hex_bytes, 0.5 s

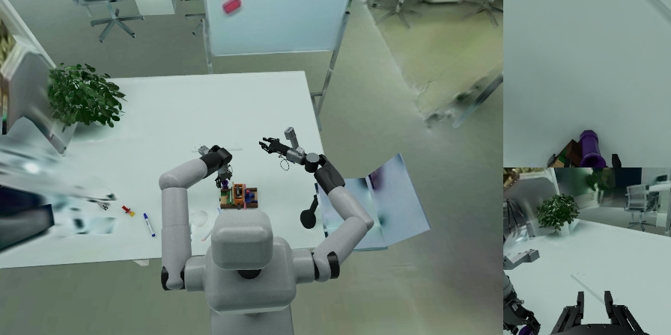R 57 1084 798, -83 15 54, 56 16 81, 26. L -142 1274 679, 0 100 1, 71 -1 71, 57. Camera 1345, 0 86 52, 100 0 0

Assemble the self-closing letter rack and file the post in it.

8008008008008008009DD7FD80280780C8073762F8
